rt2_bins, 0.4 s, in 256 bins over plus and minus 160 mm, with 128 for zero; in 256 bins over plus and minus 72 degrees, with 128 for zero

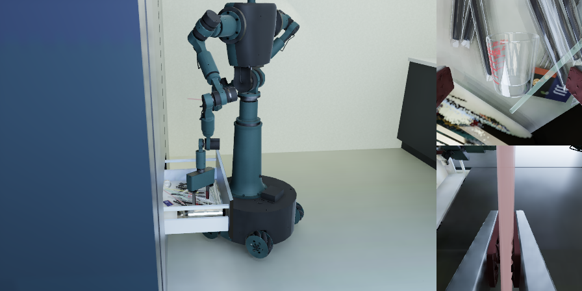R 305 2 419, -28 96 0, -1 0 100, 5. L 35 459 63, -3 6 -100, -15 -99 -5, 79. Base. Camera -984 1768 943, 54 -77 -34, -82 -57 0

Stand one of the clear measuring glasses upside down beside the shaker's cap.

0 128 128 128 128 128 128 247 129 127 126 128 127 128 23 128 128 128
